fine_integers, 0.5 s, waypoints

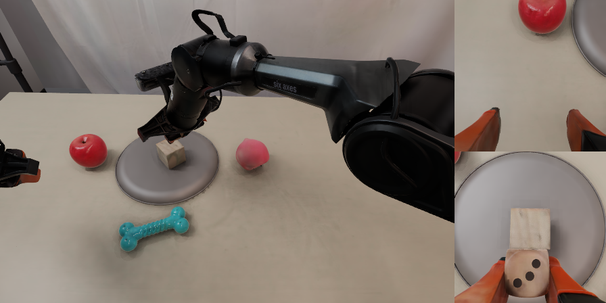R 392 93 137, 35 31 -88, 65 -76 -1, 27. L 257 334 162, 50 0 -87, 0 -100 0, 50. Camera -16 -11 499, 70 -1 -71, 1 -100 2
39172,9266,13739,-27125,-9902,-6661,2697,25658,33380,16227,30350,-52,8077,4985

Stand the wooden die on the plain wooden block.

42251,11664,12577,-27145,-9935,-6752,0,25662,33383,16235,30348,-33,8099,4984
